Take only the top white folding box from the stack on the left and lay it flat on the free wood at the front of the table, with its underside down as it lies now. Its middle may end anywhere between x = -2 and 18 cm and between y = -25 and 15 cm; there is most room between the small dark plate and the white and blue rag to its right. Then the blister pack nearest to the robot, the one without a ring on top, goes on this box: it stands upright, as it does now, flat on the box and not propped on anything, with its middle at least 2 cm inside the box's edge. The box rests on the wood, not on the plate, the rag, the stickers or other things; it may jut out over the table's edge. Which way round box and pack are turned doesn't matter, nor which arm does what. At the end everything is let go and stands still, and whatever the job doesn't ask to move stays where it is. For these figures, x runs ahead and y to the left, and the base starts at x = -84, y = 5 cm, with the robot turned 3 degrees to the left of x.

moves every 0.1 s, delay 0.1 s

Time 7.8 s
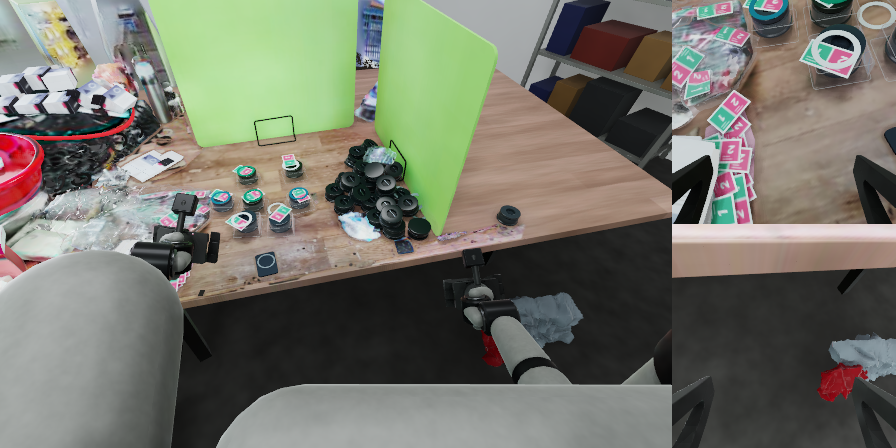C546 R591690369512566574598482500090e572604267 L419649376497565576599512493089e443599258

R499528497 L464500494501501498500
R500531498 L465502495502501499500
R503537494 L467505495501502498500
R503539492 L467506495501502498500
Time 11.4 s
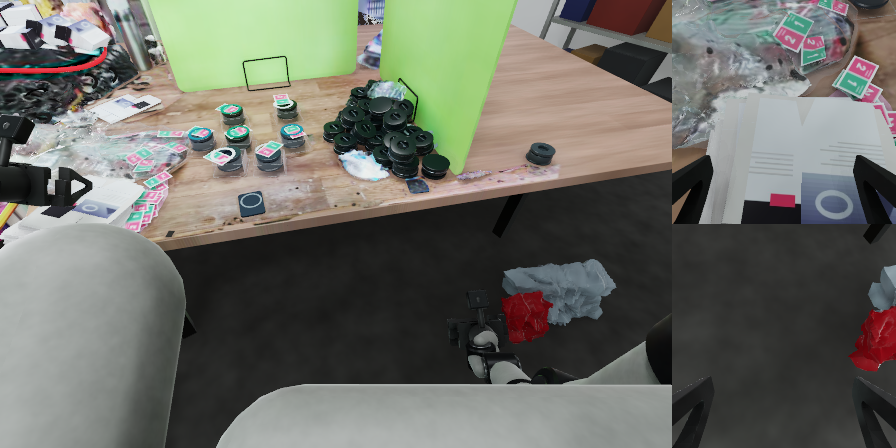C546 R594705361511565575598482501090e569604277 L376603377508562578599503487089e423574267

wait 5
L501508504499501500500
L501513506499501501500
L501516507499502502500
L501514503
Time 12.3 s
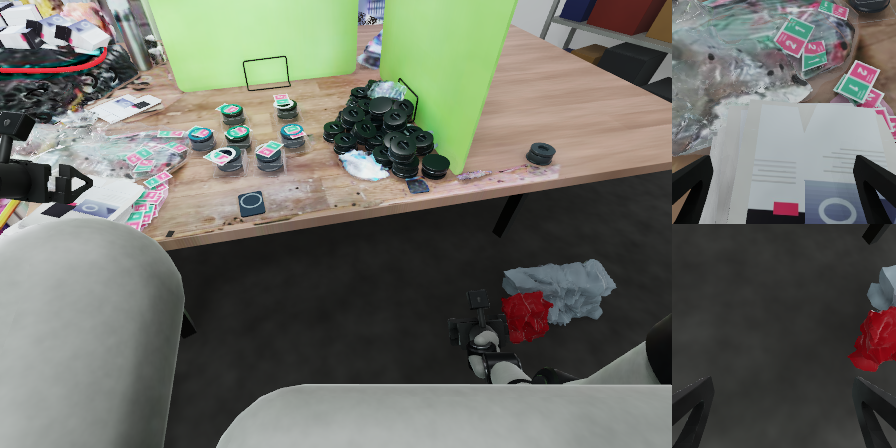C546 R594705361511565575598482501090e569604277 L375604379509561578599504486089e423573269

R500502499 L501513502
R500502499 L501511503499501501500
R500502500 L501514504
L502513504498501501500
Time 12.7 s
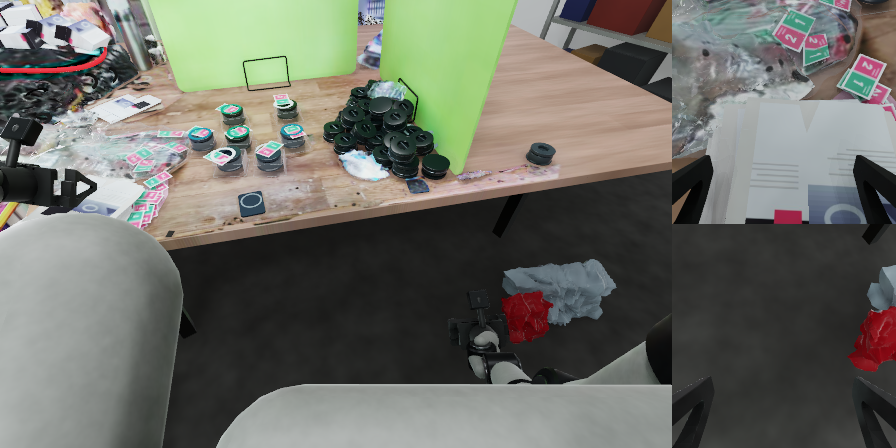C546 R594705360511565575598482501090e569604277 L375606380509562578599505485089e424572270

L502513503
L502511504
L501510502
L502508501
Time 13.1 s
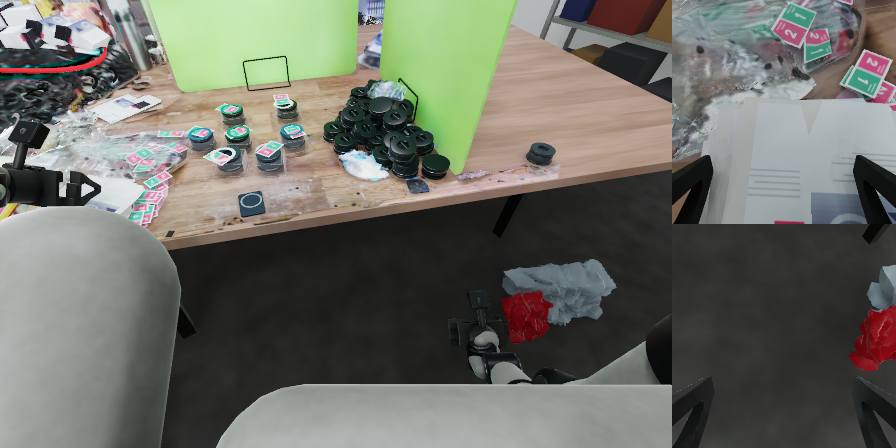C546 R594705360511565575598482501090e569604277 L376608381509563577599505485089e424572272

L501506500
L501507500
L501507500
L501507500
L501506499
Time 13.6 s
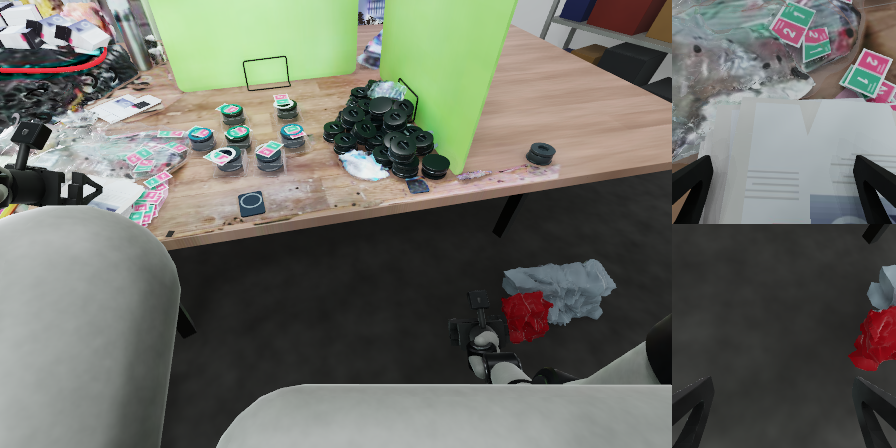C546 R594705360511565575598482501090e569604277 L376609381509563577599505484089e425572272

L500504499
L500503500
hold
L500503499
hold
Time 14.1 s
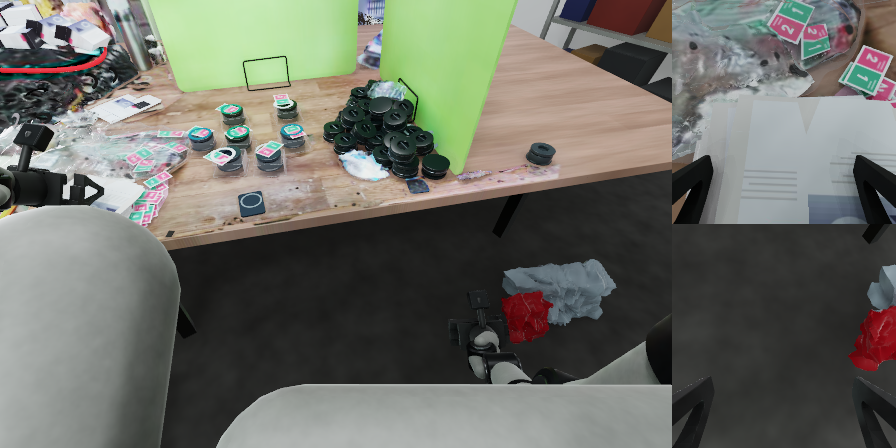C546 R594705360511565575598482501090e569604277 L376610381509563577599505484089e425572273

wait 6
L500503501
L500506503
L500506502
L502504501
L501502501
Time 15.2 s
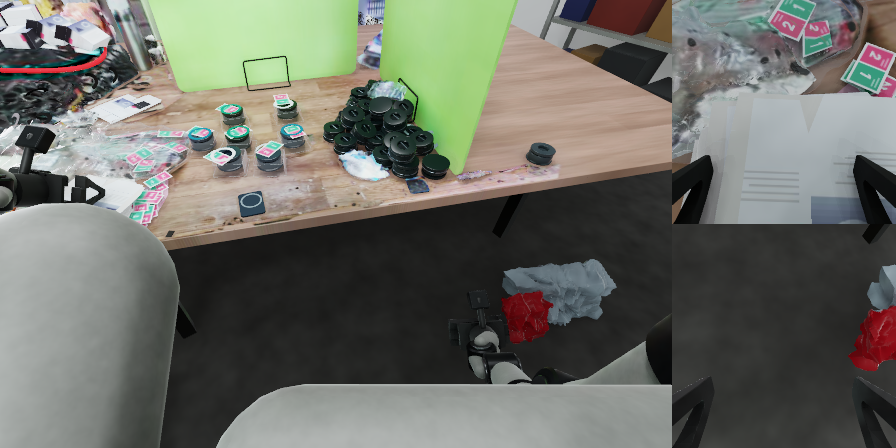C546 R594705360511565575598482501090e569604277 L376611382509563577599505484089e425572273

hold
hold
hold
hold
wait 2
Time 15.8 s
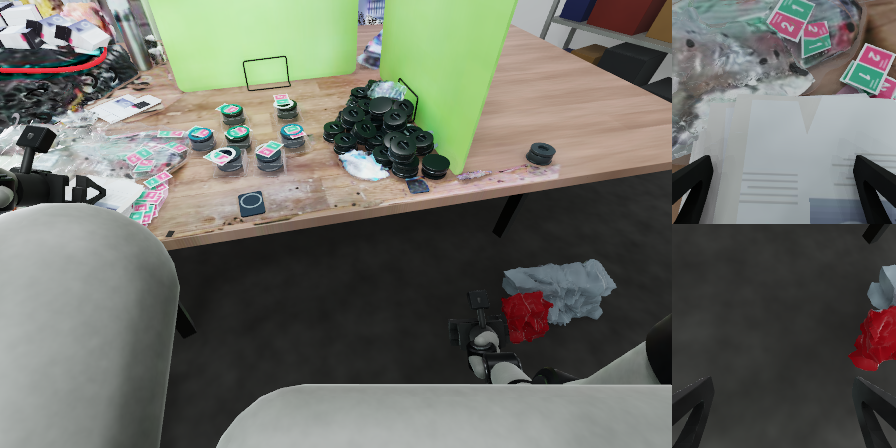C546 R594705360511565575598482501090e569604277 L376611382509563577599505484089e425572273

hold
hold
hold
hold
L500502501
L500502501
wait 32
L500502500
L500502500
L500502500
hold
hold
L500502500
hold
hold
hold
hold
hold
hold
hold
hold
hold
L500494497
L500487493
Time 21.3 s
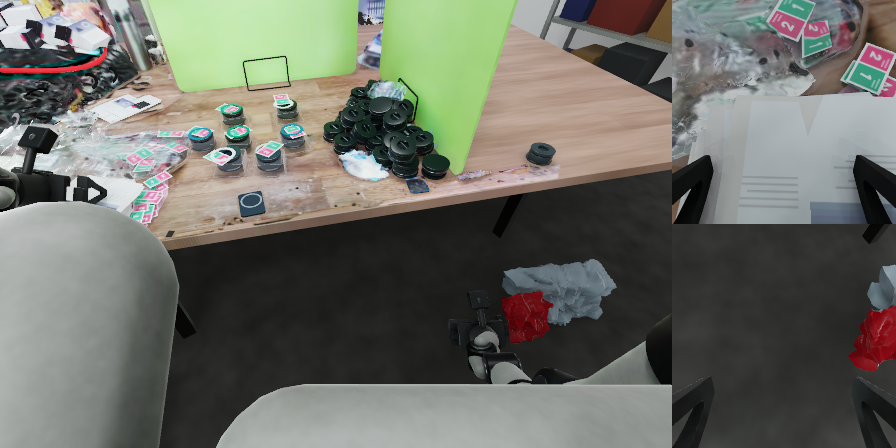C546 R594705360511565575598482501090e569604277 L376611382509563577599505484089e425572273

L500492496
L496502498
L498506500
L501507502
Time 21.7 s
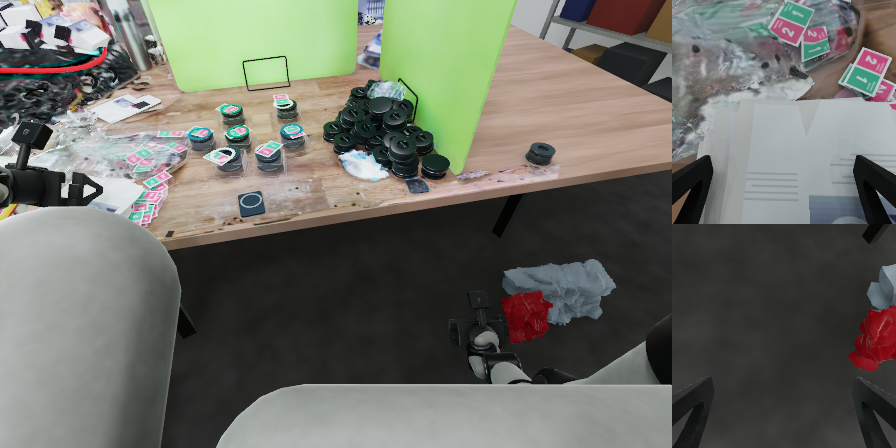C546 R594705360511565575598482501090e569604277 L376610381509564577599505484089e425572272

L501505504
L500504503
L500502501
hold
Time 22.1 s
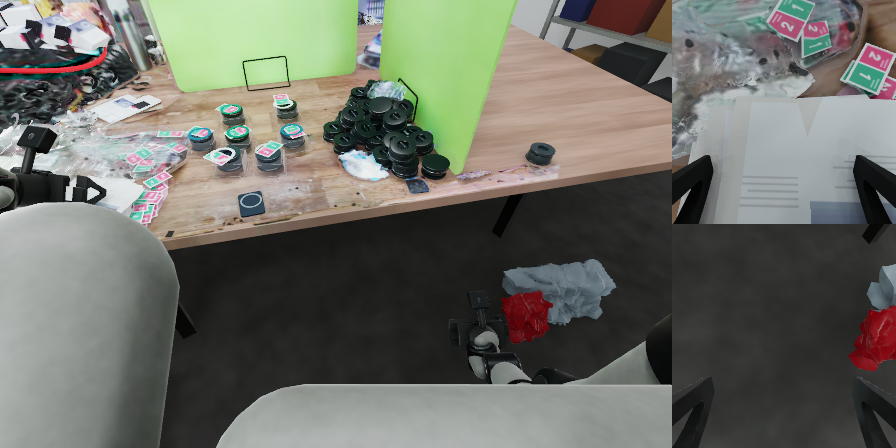C546 R594705360511565575598482501090e569604277 L376611382509563577599505484089e425572273

hold
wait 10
L500501500500501500460
L500501500500501500460
L500501500500501500460
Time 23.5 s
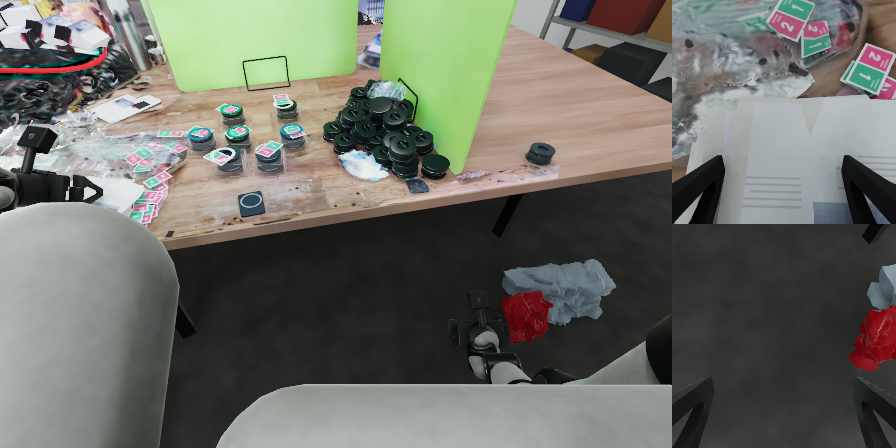C546 R594705360511565575598482501090e569604277 L376611382509563577599505484054e425572273

L500502499500500500462
L501503499500500500478
L500502500500500500494
hold
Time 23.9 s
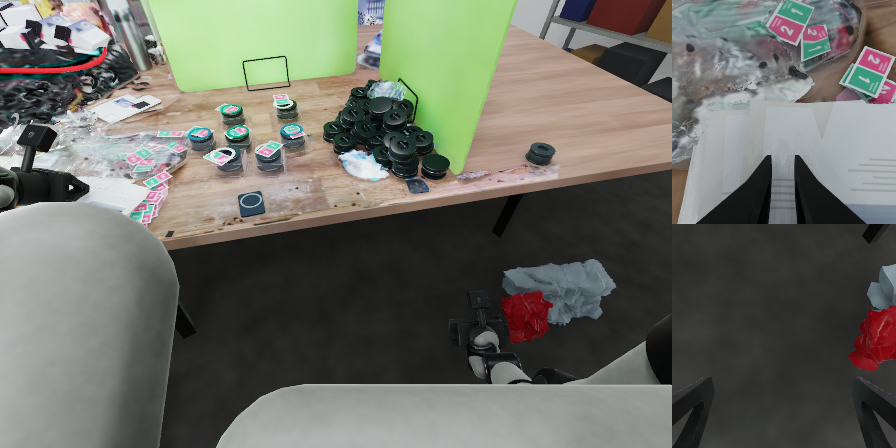C546 R594705360511565575598482501090e569604277 L376611382509563577599505484014e425572273

hold
L500503499
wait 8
L502491497502503507500
L504481493504506514500
L504486486504506517507
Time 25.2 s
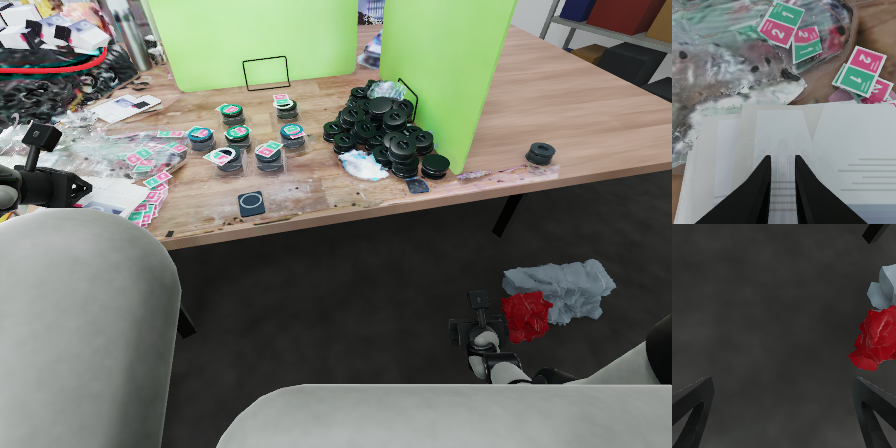C546 R594705360511565575598482501090e569604277 L379607382508562578597515479015e424574269

L506496483504506517507
L510505481503506517509
L510506481503506517507
L510502482503506517509
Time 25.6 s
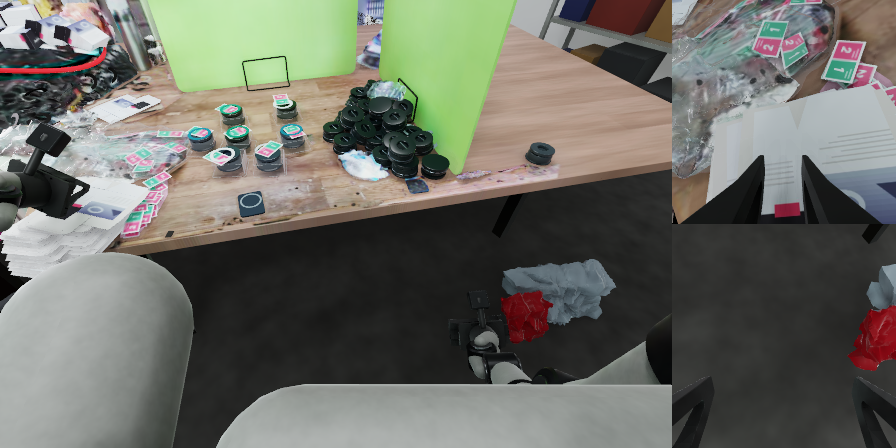C546 R594705360511565575598482501090e569604277 L383605375501557582588539472026e423580256

L509499483504506517506
L510499484504506517509
L510501483504506517506
L511500483504507517509
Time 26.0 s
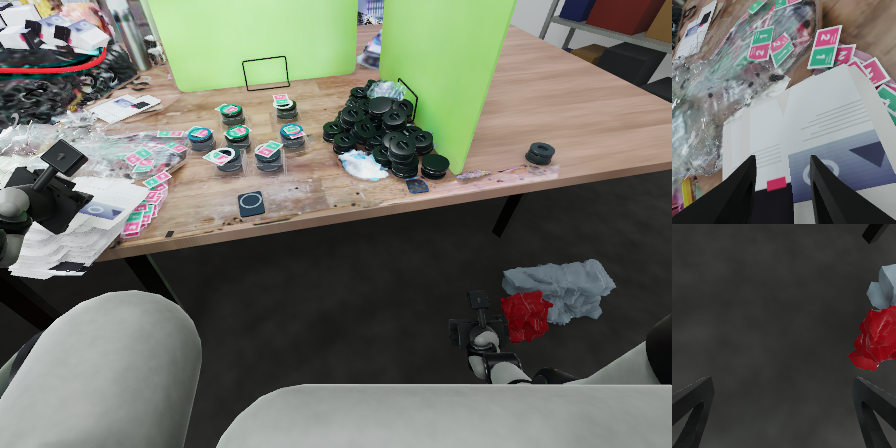C546 R594705360511565575598482501090e569604277 L387603369495551586573561469036e425584245

L510499483504506517506
L510499484504506516509
L511499484504507516506
L510499484504506517509
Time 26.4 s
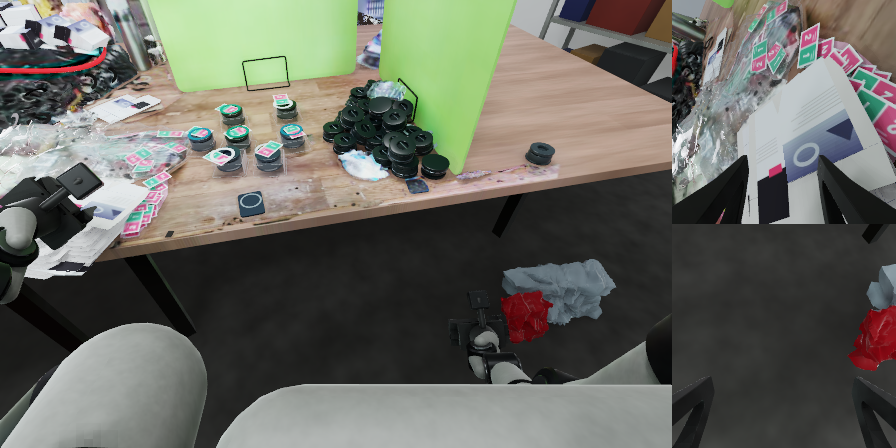C546 R594705360511565575598482501090e569604277 L391601362492543590553578467046e426586235

L511499484505506517506
L512499484505507516509
L510499484504506516506
L509503485504506516507
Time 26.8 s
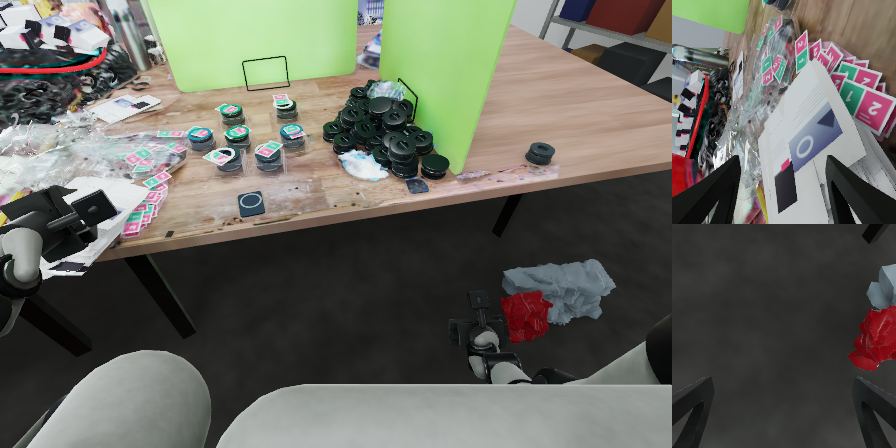C546 R594705360511565575598482501090e569604277 L396600356491535593529590469056e428587227

L508506487505507516500
L506511489504506515500e510510492
L502512492503504513500e510512496
L499510494504503509500
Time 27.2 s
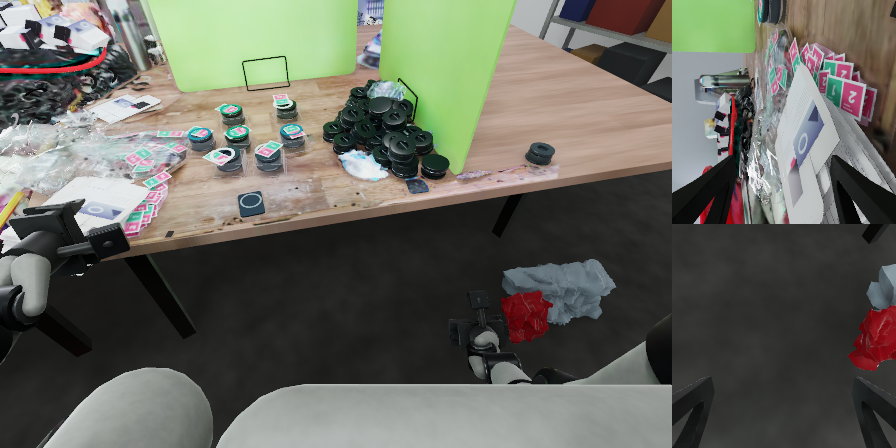C546 R594705360511565575598482501090e569604277 L399603352492528596506596473059e431588223

L500508496503503508500
L500508497502502507500
L502511497501503506500e507509501
L501511496501503506500e509511502
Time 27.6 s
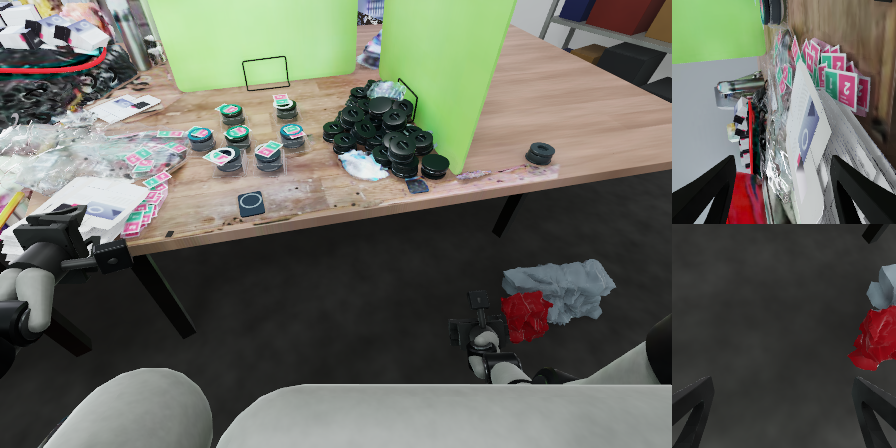C546 R594705360511565575598482501090e569604277 L400605351494524597493597476059e432590222

L499508497502501505500
L499504499502501504500
L500503500
L499503500e503505502
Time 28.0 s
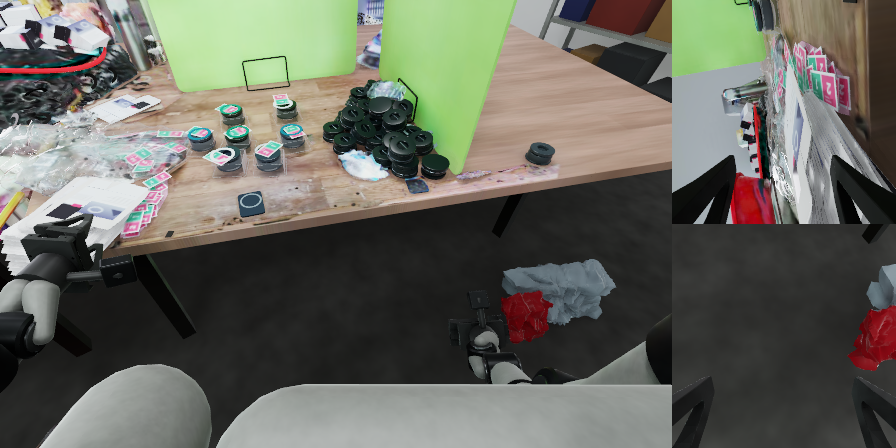C546 R594705360511565575598482501090e569604277 L400607349494522597488597478059e434591222

L500502501e503505502
L499502501
L499503501
L499503500
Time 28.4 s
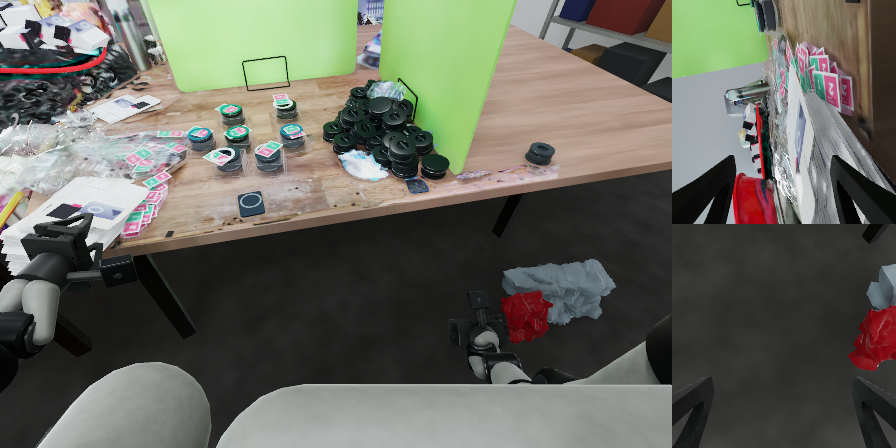C546 R594705360511565575598482501090e569604277 L400606350494521598488597479059e434592223

L499502500
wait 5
L499505510499498500500
L499507519498496501500
L499504516499497501500
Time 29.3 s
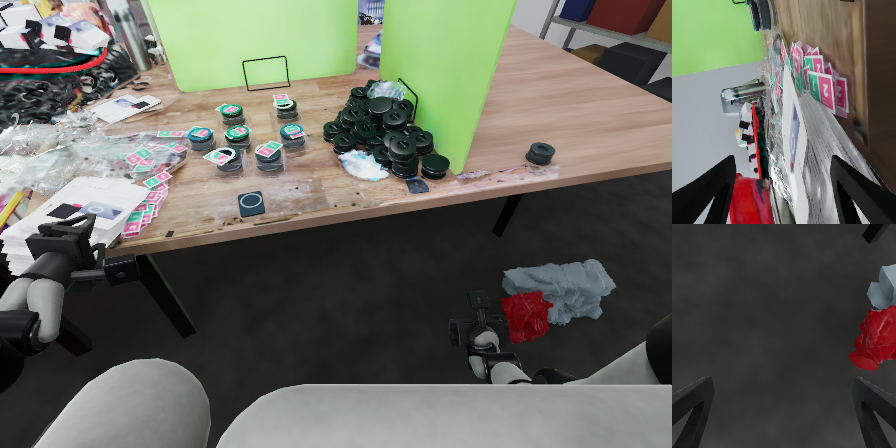C546 R594705360511565575598482501090e569604277 L400609352492523597489597477059e434592224

L500498514
L500501514
L502502513
L499499508
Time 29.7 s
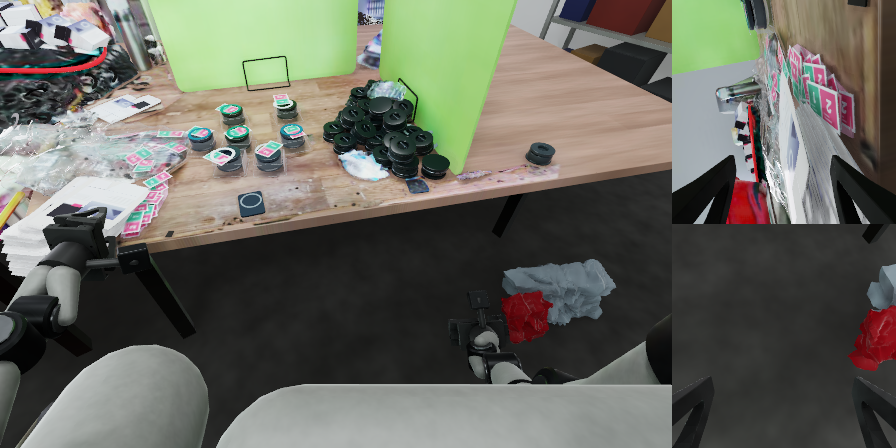C546 R594705360511565575598482501090e569604277 L401610358491523597489596476059e433593229

L499499506
L500501507
L501501508
L500500508
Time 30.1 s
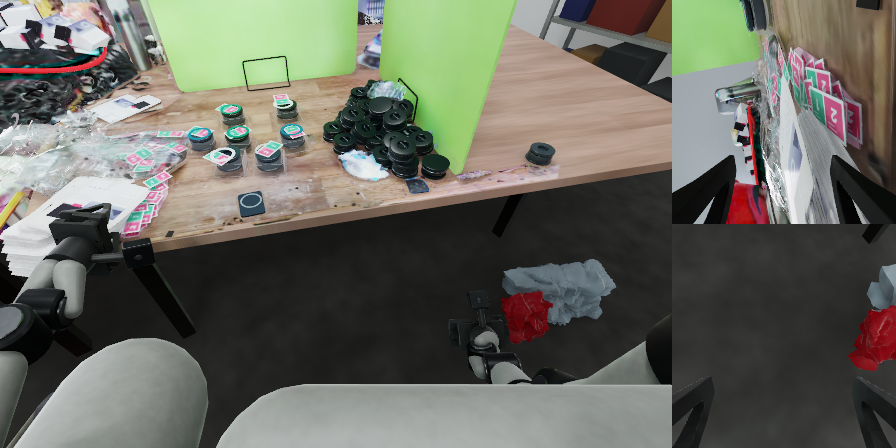C546 R594705360511565575598482501090e569604277 L401610361491524597489596475059e432592231

L500500508
L500500506
L499498504
L498499501
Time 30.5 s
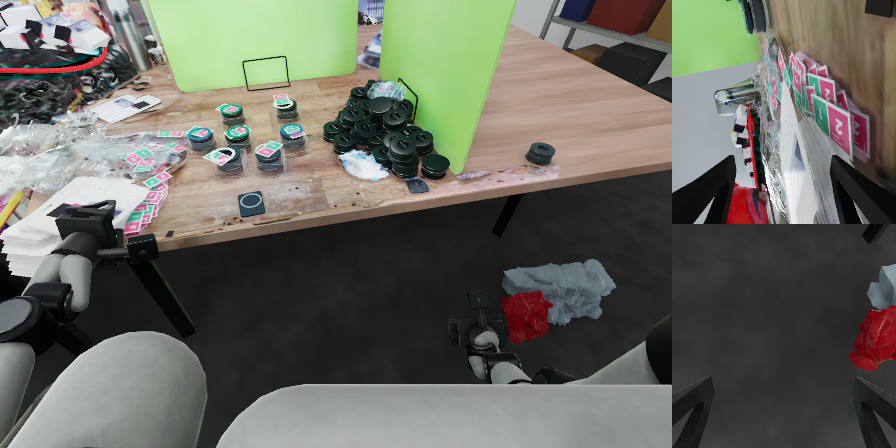C546 R594705360511565575598482501090e569604277 L401610363491524597489596475059e431592233

L499500501
L500500500
hold
hold
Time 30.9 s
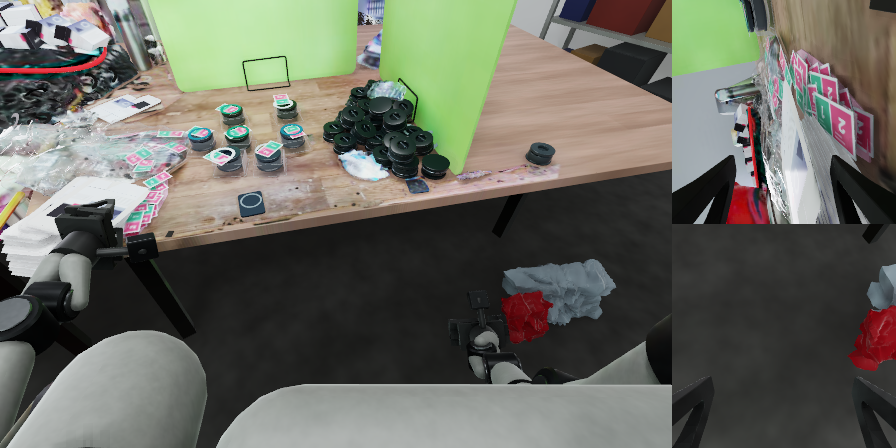C546 R594705360511565575598482501090e569604277 L401610363490524597489596475059e431592233

hold
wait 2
L500500500500500500460
L500500500500500500460
L501501501500500500460
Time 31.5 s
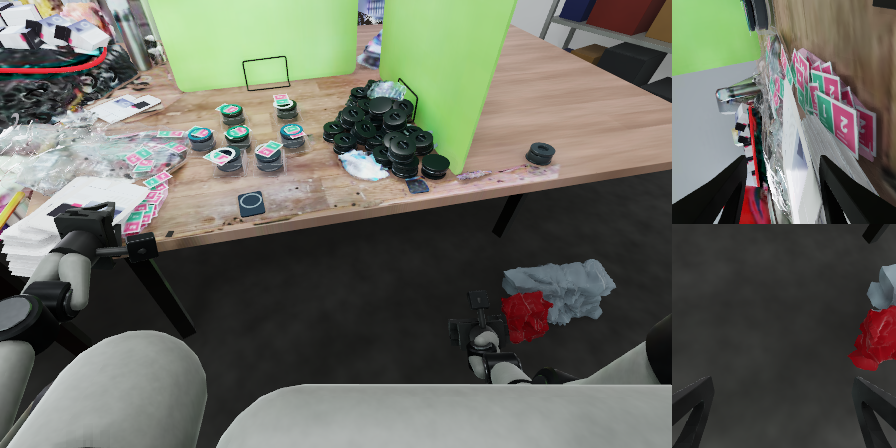C546 R594705360511565575598482501090e569604277 L401610363490523597488596476025e431592234

L501502501500500500476
L500501500500500500495
L500502500
hold
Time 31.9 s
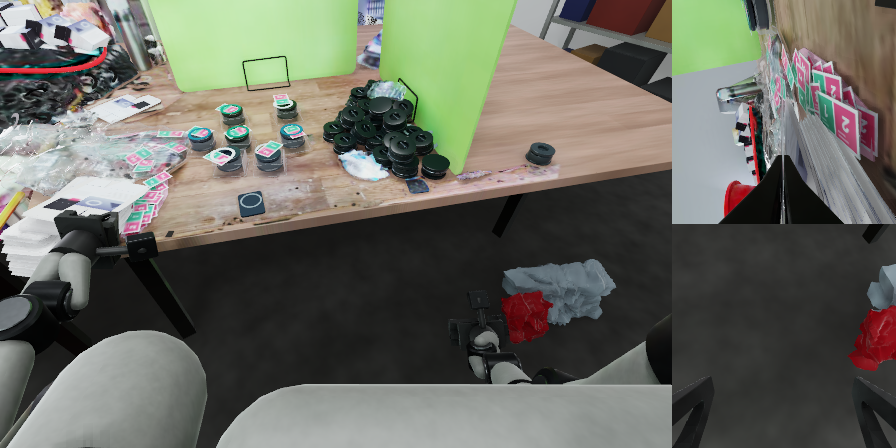C546 R594705360511565575598482501090e569604277 L401610363490523597488596476001e431592233

hold
L509490499
L517478499
L512483500
L501498498
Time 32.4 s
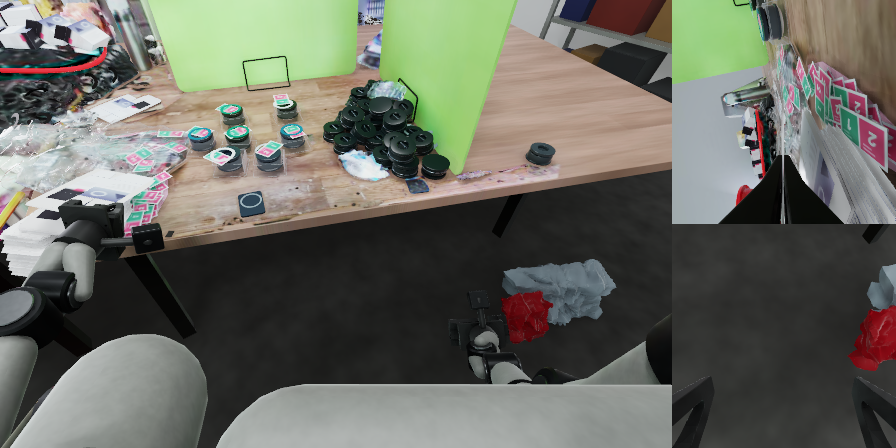C546 R594705360511565575598482501090e569604277 L407602364492522597487596477001e432592232

L496505497
L497505498
L497503499
L497503499
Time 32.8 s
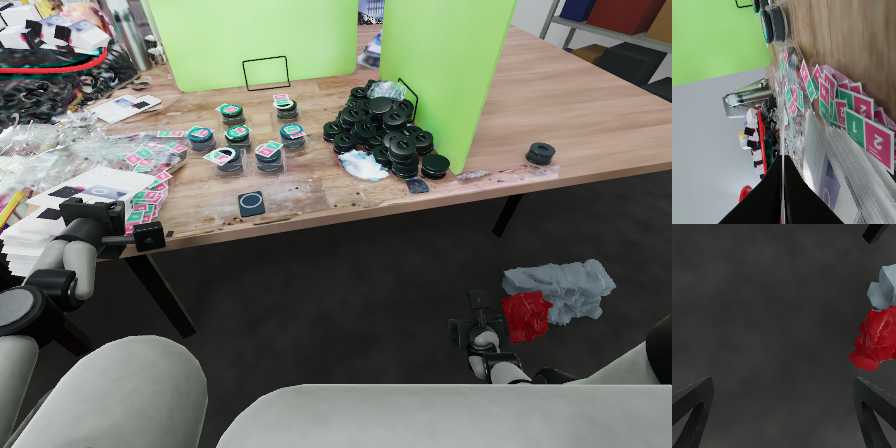C546 R594705360511565575598482501090e569604277 L406603364491523597487596476001e432592232

L497502499
L498501500
L499501500
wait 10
L514502502502498499500
L529502504504497499500
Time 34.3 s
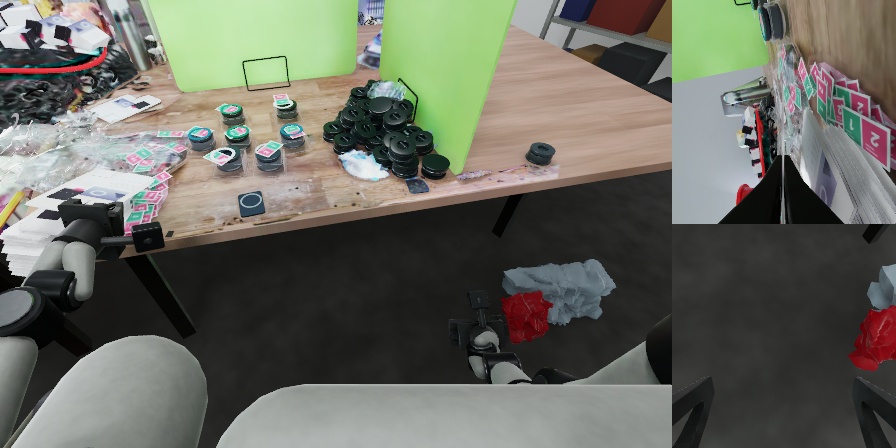C546 R594705360511565575598482501090e569604277 L405603363488521597489597477001e433593231

L542506505504498498500
L538506504504497498500
L537504505505497498500
L538502506506497498500
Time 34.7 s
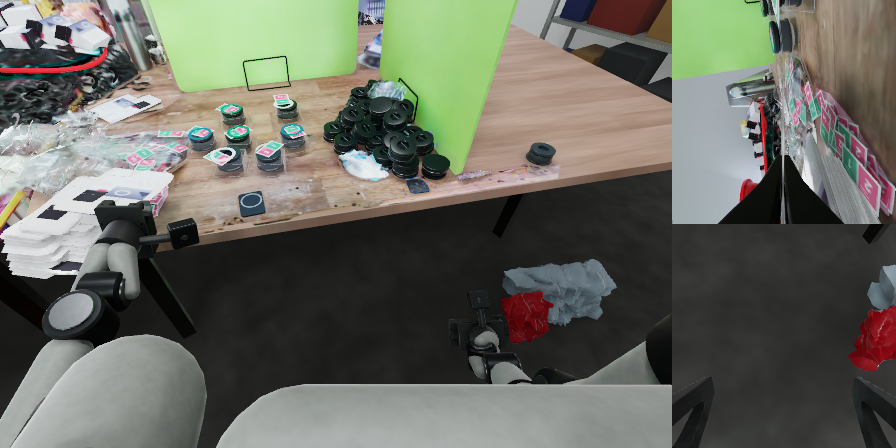C546 R594705360511565575598482501090e569604277 L421606365484518597492598481001e438598231

L537499506506496498500
L537496506506497498500
L537497506506497498500
L536498506506496499500
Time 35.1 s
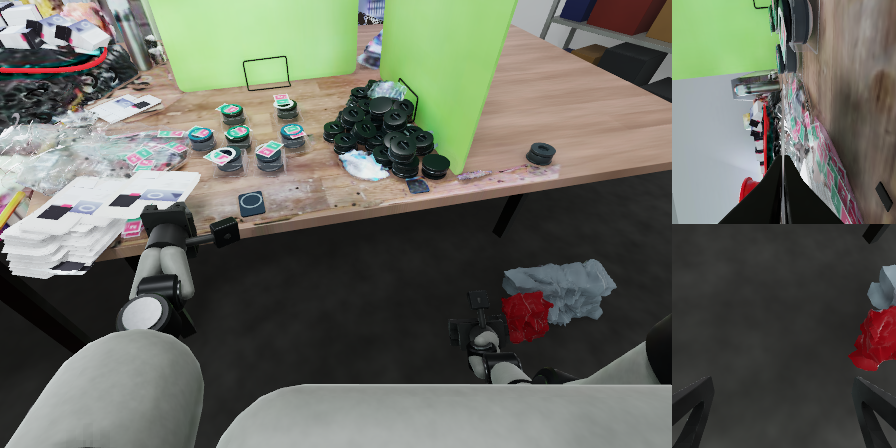C546 R594705360511565575598482501090e569604277 L435607367478512597496599487001e444602233

L537498507507497499500
L537496507507497498500
L535498507506496498500
L535500506506496498500
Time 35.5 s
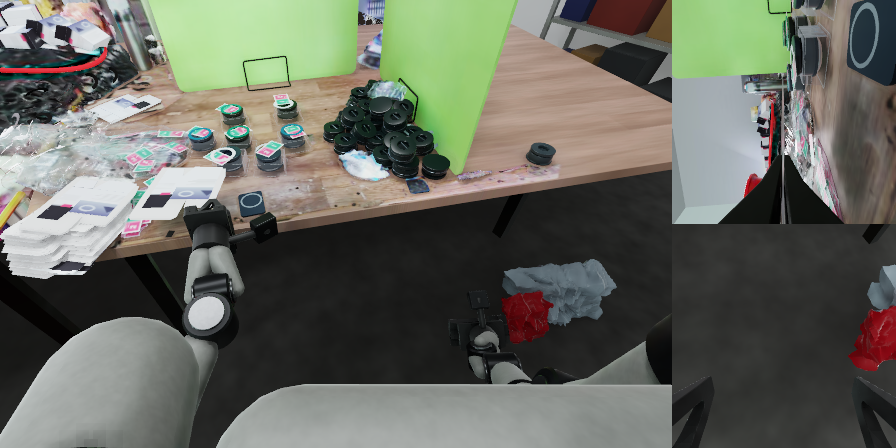C546 R594705360511565575598482501090e569604277 L448607369474506596498600493001e451606237

L535499506504497499500
L536498506502498499500
L536497506499499499500
L536498506495500499500
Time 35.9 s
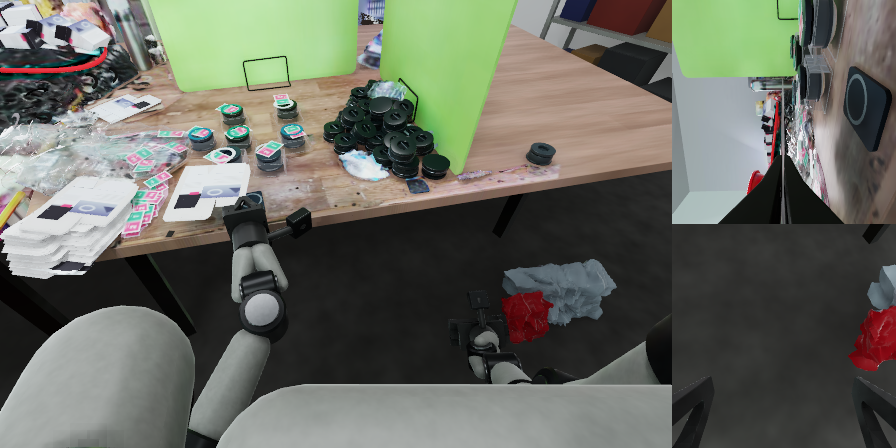C546 R594705360511565575598482501090e569604277 L464607371469504595501600496001e459610243

L536497505493500499500e505500517
L537496505493500500500e505500519
L537496506494501500500
L536497506494501500500
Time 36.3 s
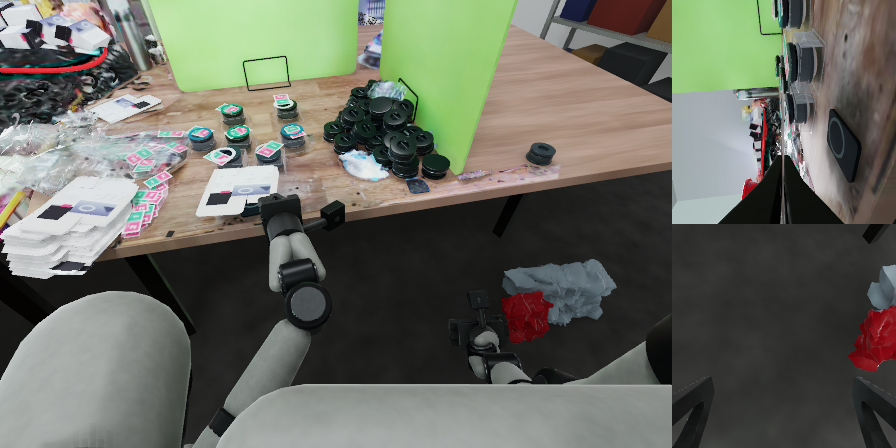C546 R594705360511565575598482501090e569604277 L477606373469513594502599486001e463610248

L537497505493501500500
L538497505493501499500
L523497504497500499500
L520500504498500500500
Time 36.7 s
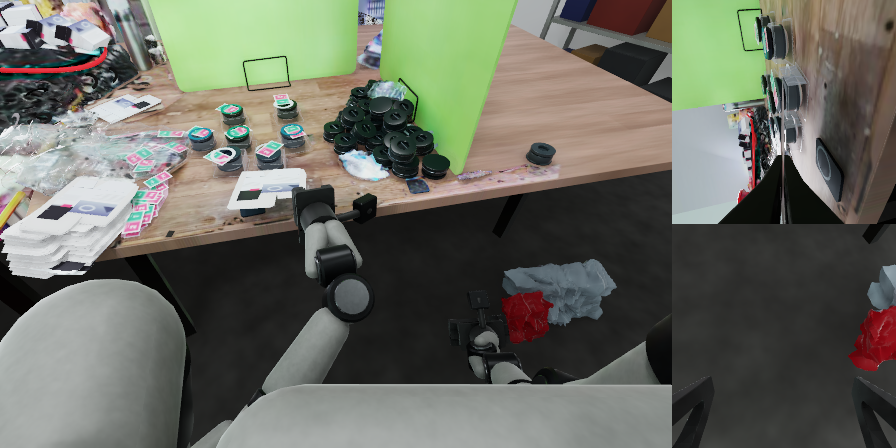C546 R594705360511565575598482501090e569604277 L492605375470524592503597476001e470610255

L522504504497500501500e504497516
L527504504497502499500e504496518
L514497504
L511499503500500501500
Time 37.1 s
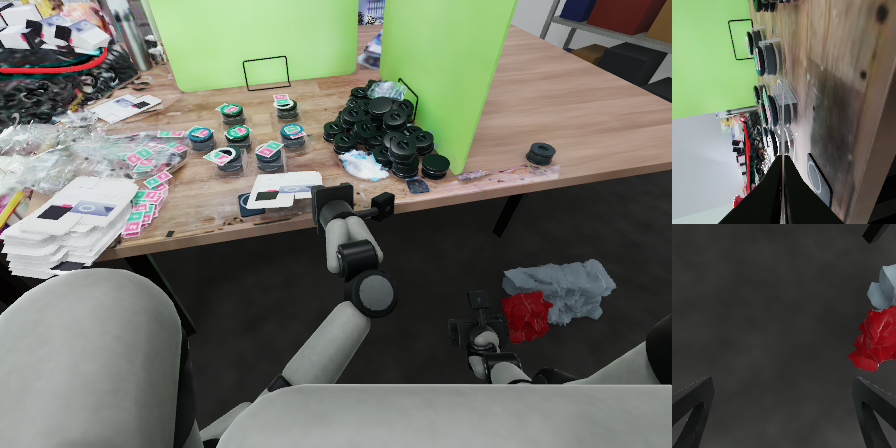C546 R594705360511565575598482501090e569604277 L497606376469527591503596473001e472609260

L514504502499501501500
L515504502498501500500e499497512
L511501502e495495514
L511499503
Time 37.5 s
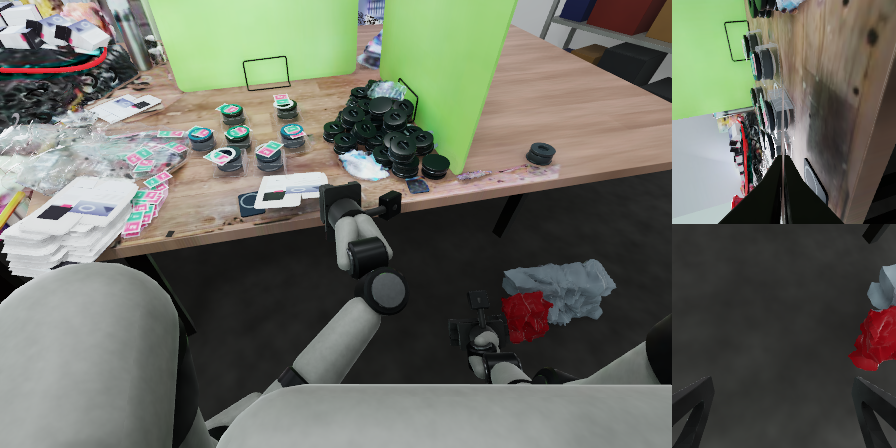C546 R594705360511565575598482501090e569604277 L502607377468529590503596471001e474608263

L510503501499501500500
L511505500
L511503501e497496510
L508502500e493495511
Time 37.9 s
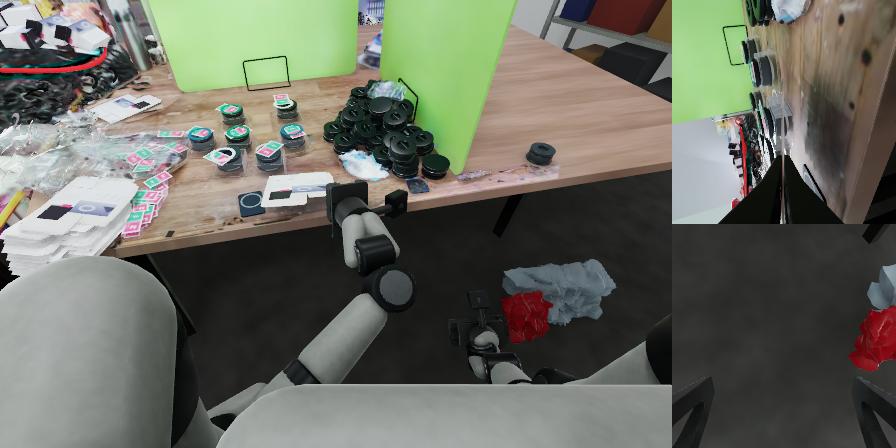C546 R594705360511565575598482501090e569604277 L504608377468530590504595470001e474607266

L505499501
hold
L503504499
L503503499
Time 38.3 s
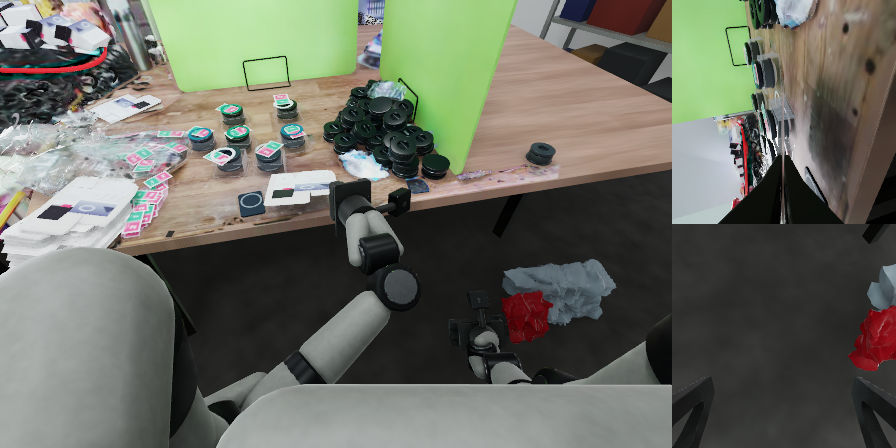C546 R594705360511565575598482501090e569604277 L505607378468529590504595470001e473606268

L503503499
L502502499
L501502500
hold
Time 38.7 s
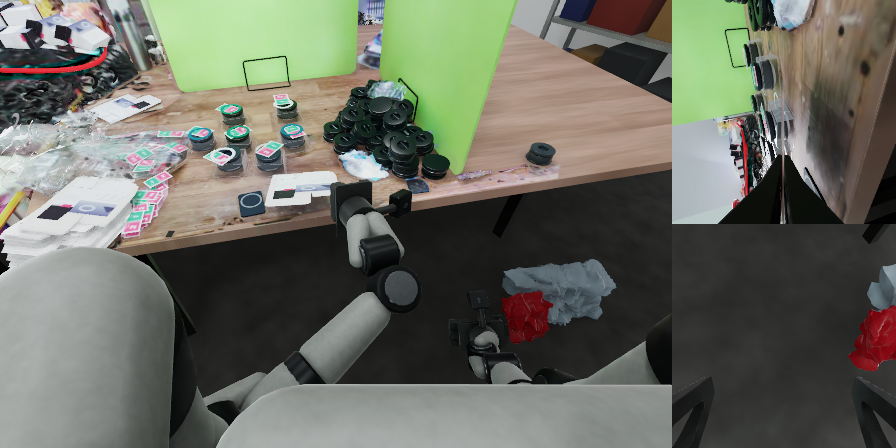C546 R594705360511565575598482501090e569604277 L505608377469530590503595470001e473606268

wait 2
L502508502499503500500
L503515504499505499500
L501518505500505499500
L500517505501505499500
L498514503500502499540
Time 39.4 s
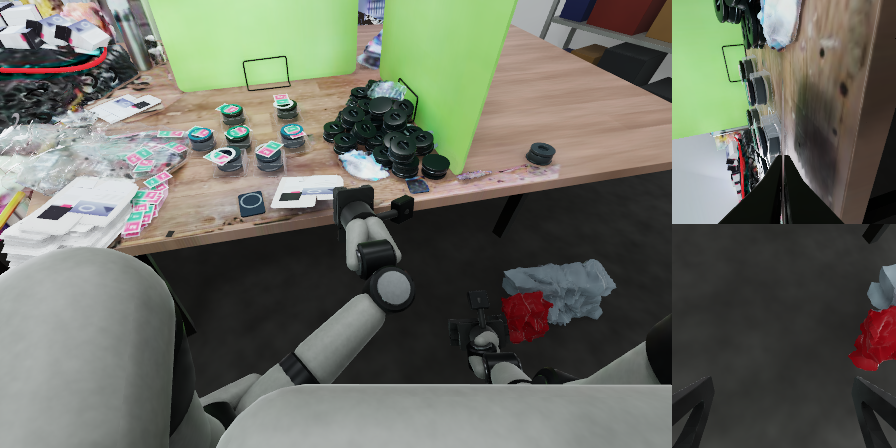C546 R594705360511565575598482501090e569604277 L508613379477530593503595470001e472606268

L497509500500500500540
L497508501500500500540
L497512501500500500540
L497514498500499500540
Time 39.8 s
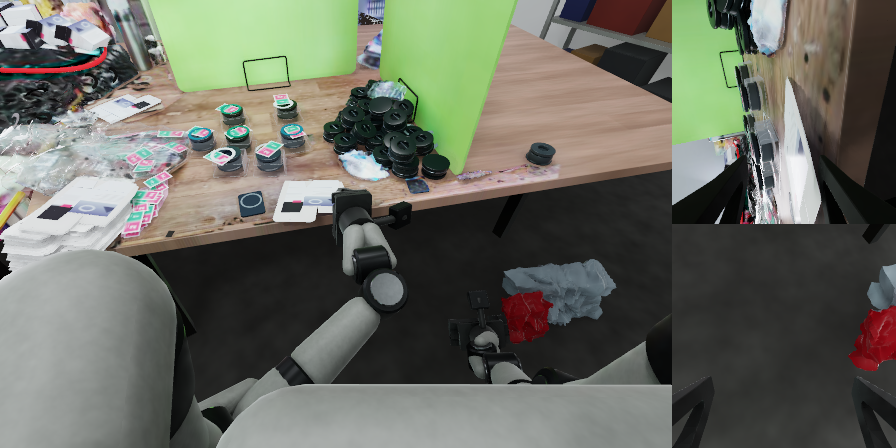C546 R594705360511565575598482501090e569604277 L507617380478530593502595470060e471607266

L498512494500499500530
L500505482500499500514
L501501471500500500505
L501501478
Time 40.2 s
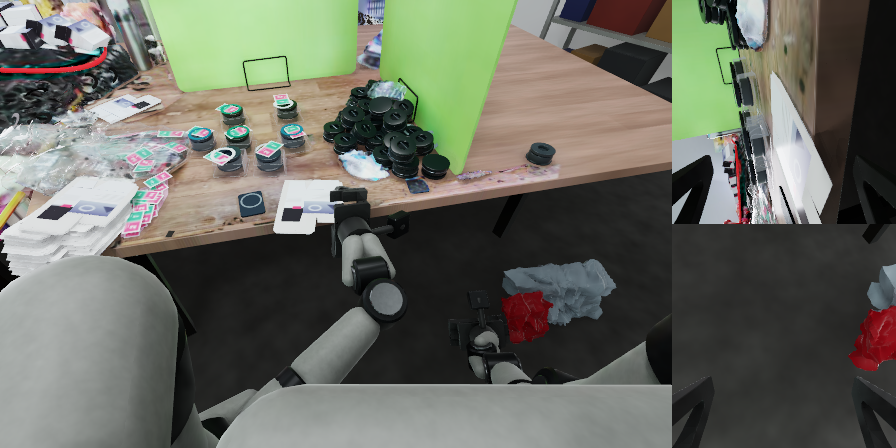C546 R594705360511565575598482501090e569604277 L507618375477530593502595470089e471608264

L497490492499497495500
L497473499500495491500
L500461501502494488500
L501462501501495488500
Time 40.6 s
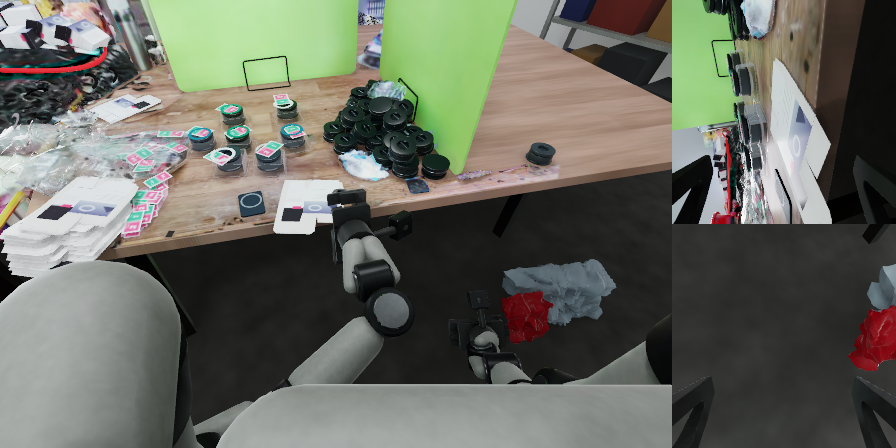C546 R594705360511565575598482501090e569604277 L507612371476534591513594469089e470608262

L500477501501497493500e501498510
L499490501e498498507
hold
L500503499
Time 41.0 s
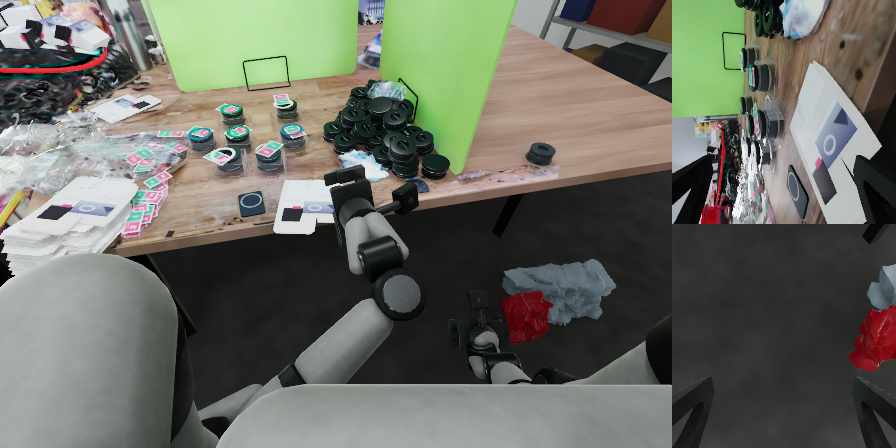C546 R594705360511565575598482501090e569604277 L507604371476533591520594471089e471607264

L500504499
L500503500
L499502500
hold
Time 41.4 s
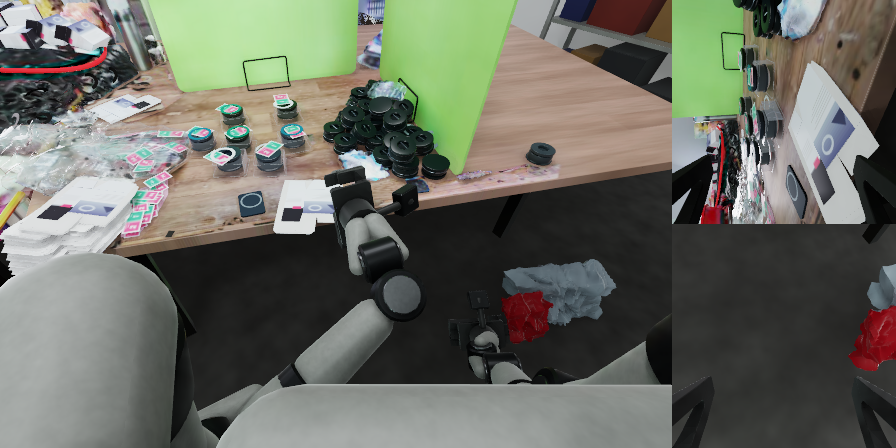C546 R594705360511565575598482501090e569604277 L507605371476534591520594471089e472607265

hold
L489500509500497493500
L479500519499494487500
L472495524501492485500
L477493523502493485500
L477494523501493485500
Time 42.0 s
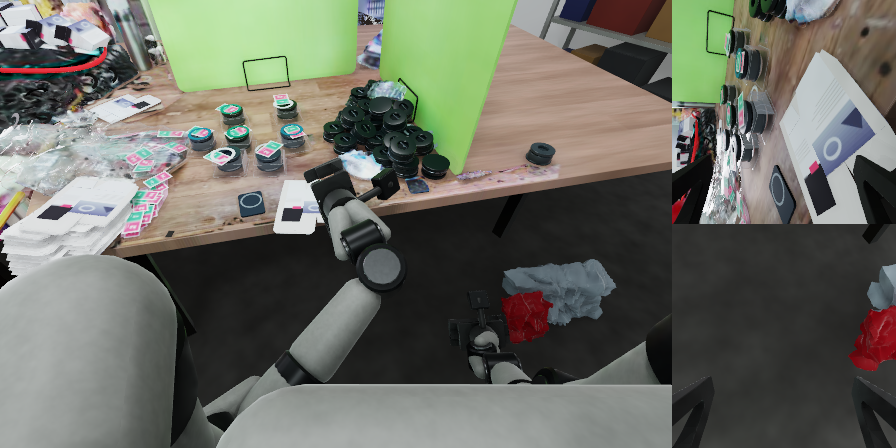C546 R594705360511565575598482501090e569604277 L498605379475540588540587472089e475607266

L477497523501493485500
L477495522502493485500
L479497521501494484500
L481498519501493484500
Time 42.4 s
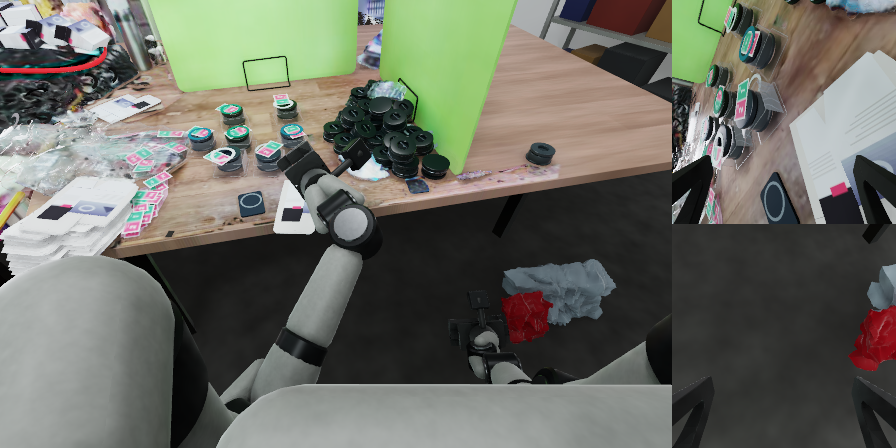C546 R594705360511565575598482501090e569604277 L488605388476546586561576477089e481607270

L482497518501492484500
L485498516500493483500
L485497516501493483500
L487496516501493484500
